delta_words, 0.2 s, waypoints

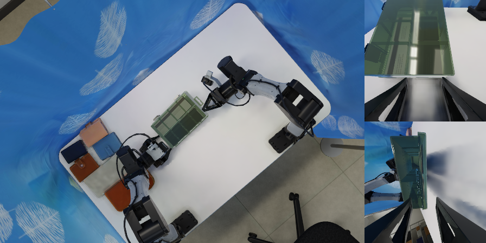R 88 1390 106, -72 39 -58, 29 92 26, 47. L -81 1445 -36, 61 51 61, 71 0 -71, 66. Camera 1459, -1 100 3, 100 1 0

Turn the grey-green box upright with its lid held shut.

R left 7 up 5 away 3 tipaway 3 ccw 1 tipleft 3 open 1 L close 1
